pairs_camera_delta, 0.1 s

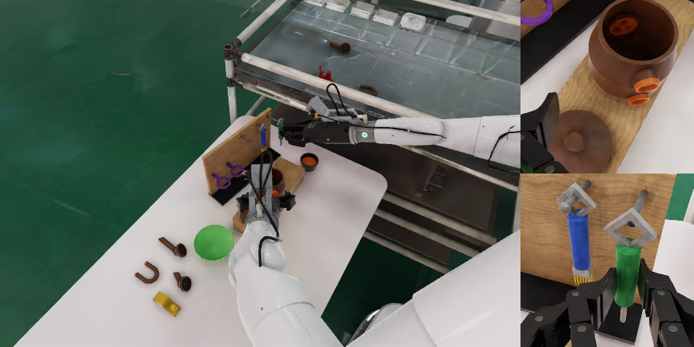R 70 -132 1089, -83 -7 56, 43 -72 55, 16. L 18 56 942, 6 -21 98, 100 -5 -8, 96. Camera 928, 0 -61 -79

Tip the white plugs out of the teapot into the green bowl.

R: position x=+0 y=+1 z=+0 rotation rx=+0.0 ry=+0.0 rz=-0.1 grip=-5 | L: position x=+12 y=+0 z=+9 rotation rx=+7.0 ry=-3.1 rz=-4.7 grip=+1
